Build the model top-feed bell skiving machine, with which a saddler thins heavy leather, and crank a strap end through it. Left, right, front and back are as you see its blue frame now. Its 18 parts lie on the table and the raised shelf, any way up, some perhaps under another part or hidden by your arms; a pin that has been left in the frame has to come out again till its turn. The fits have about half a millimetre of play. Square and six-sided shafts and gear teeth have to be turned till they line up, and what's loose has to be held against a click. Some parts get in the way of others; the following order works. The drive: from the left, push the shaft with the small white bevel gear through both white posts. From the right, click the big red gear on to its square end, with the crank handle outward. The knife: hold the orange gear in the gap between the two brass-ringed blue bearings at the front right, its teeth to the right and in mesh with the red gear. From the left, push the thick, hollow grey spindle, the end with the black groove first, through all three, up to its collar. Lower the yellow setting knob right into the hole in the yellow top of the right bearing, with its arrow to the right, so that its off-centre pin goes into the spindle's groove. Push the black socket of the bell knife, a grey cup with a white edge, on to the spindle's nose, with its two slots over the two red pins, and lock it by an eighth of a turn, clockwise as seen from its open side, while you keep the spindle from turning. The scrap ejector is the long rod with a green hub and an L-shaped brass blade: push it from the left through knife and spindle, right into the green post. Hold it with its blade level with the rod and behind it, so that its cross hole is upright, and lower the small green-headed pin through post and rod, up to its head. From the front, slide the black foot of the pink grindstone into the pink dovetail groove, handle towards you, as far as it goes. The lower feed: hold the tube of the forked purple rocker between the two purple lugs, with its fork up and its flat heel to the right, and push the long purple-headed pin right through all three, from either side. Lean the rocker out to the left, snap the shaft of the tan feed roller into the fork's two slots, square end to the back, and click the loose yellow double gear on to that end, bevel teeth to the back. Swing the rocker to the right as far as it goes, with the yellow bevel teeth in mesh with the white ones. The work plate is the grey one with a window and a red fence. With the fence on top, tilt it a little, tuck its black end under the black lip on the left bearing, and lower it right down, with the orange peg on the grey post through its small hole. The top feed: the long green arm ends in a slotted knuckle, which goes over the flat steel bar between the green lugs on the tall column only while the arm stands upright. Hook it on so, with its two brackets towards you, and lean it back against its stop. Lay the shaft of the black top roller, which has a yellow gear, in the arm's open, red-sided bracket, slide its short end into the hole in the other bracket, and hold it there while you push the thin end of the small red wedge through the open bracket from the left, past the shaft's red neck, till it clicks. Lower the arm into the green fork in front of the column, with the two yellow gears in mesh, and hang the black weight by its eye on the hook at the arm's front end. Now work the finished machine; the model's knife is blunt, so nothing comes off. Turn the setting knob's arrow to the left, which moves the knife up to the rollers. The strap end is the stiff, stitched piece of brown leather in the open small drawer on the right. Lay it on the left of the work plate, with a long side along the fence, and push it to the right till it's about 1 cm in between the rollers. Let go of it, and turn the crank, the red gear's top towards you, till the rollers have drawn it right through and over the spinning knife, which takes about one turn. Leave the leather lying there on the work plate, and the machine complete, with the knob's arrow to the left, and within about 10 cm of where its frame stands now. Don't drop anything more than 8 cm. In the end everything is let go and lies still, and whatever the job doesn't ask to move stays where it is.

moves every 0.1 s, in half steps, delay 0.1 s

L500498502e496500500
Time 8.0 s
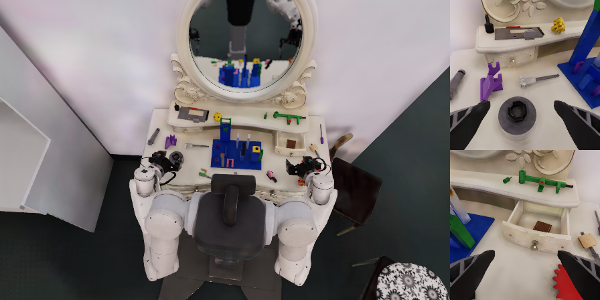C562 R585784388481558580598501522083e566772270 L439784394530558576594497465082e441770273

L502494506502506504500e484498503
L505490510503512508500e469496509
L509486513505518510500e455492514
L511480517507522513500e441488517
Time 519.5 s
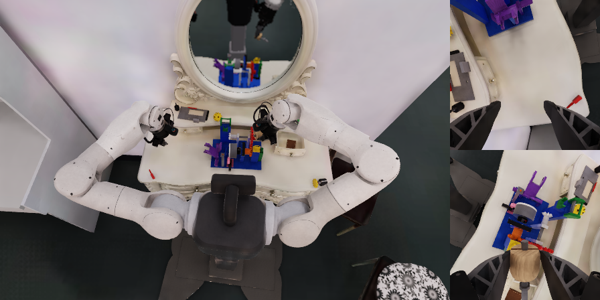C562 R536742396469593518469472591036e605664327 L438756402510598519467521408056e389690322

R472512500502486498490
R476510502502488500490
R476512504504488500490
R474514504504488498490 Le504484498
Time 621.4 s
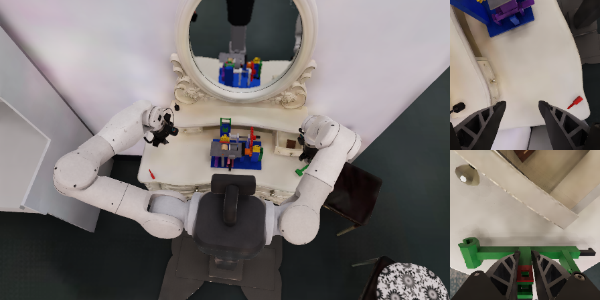C562 R609804391512597478580503559014e591683356 L438756402511598519467522408043e396672321

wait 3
R500504500
R500508500498500498490
R500508500
R500506498
R500506498
R500506498
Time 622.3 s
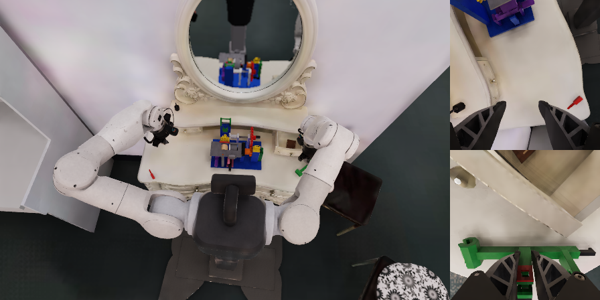C562 R609806391513597477580503560014e590684356 L438756402511598519467522408043e396672321

R500506500
R500506500
R500508500
R500500500
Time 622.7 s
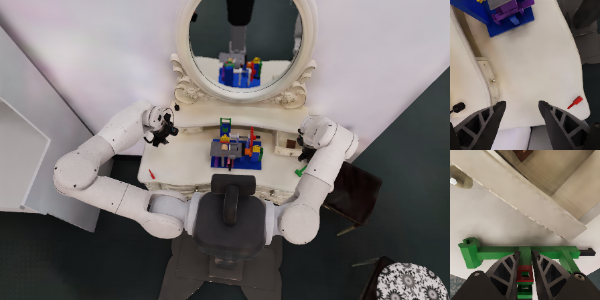C562 R609807391513596477580503559014e590685357 L438756402511598519467522408043e396672321

hold
R500498500
hold
R500500498500500500514
R500500498500500500513
R500498500500500500511
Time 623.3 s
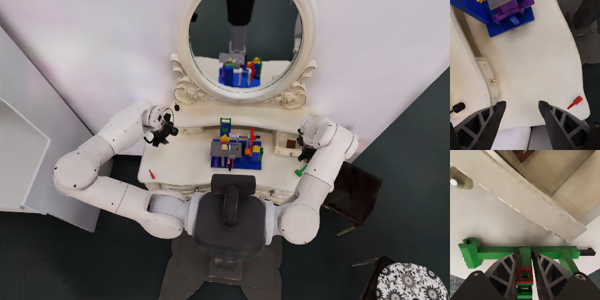C562 R609807391513596477580503560025e590685357 L438756402511598519467522408043e396672321

R502498500
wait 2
R498480504
R495460508
R493436515
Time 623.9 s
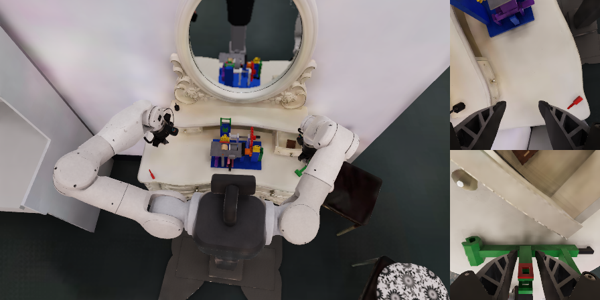C562 R608803392513597477580503559026e590682356 L438756402511598519467522408043e396672321

R491422517
R497448514
R500482506
R504500496
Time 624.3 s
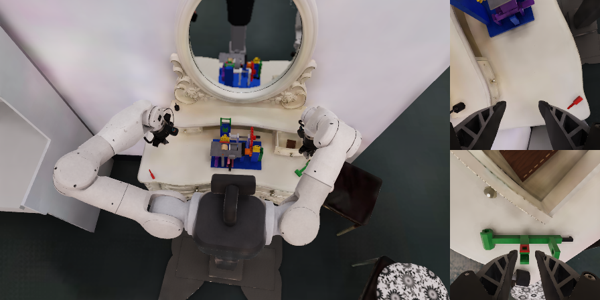C562 R606793395513597478580503560026e588677354 L438756402511598519467522408043e396672321

hold
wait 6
R502488500513500509508
R502476498526502518508
R503472494530504524505
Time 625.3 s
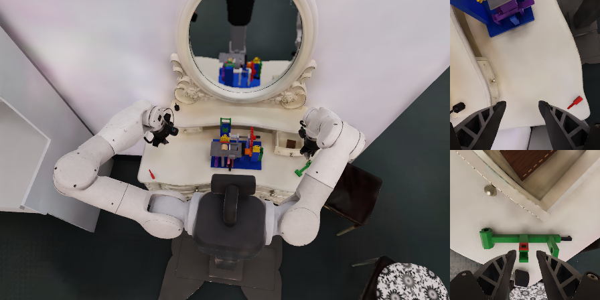C562 R608791394508599486580502560033e593674348 L438756402511598519467522408043e396672321

R501476490530502526500
R507482485530500524500
R509486483530502524500
R508490481532502523500
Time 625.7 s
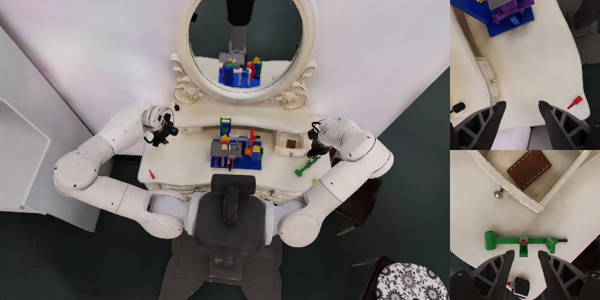C562 R609788392491599508580503560033e605670332 L438756402511598519467522408043e396672321

R510494481532502523500
R510498479530502524500
R512500481530502524500
R509500487517502515500
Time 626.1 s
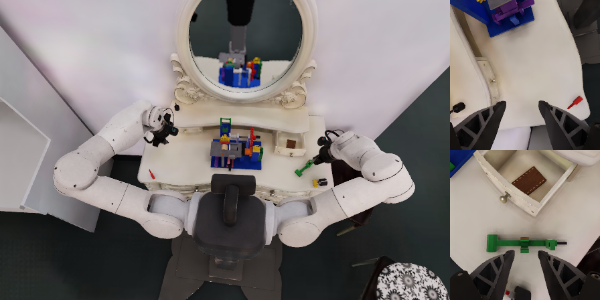C562 R611787388475592530580502560033e615672317 L438756402511598519467522408043e396672321

R507504487515502513500
R505506492521500516500
R509512485517502515500
R507510491515502511500
